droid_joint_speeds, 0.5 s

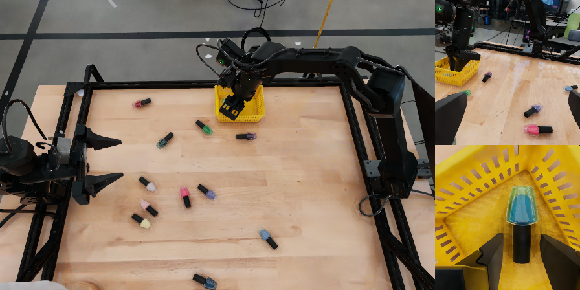R joints -34 129 99 -44 -1 -3, 279 -57 29, 13 22 -97, 85 -52 0, 28. L joints 6 0 6 -13 -6 -6, 36 233 179, 19 -97 -12, -97 -20 10, 80. Camera -197 13 742, 42 -1 -91, -2 -100 0

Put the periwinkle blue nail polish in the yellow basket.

[0.35, -0.50, -0.28, -0.33, 0.08, 0.50, 0.64, 0.00, 0.00, 0.00, 0.00, 0.00, 0.00, 0.00]
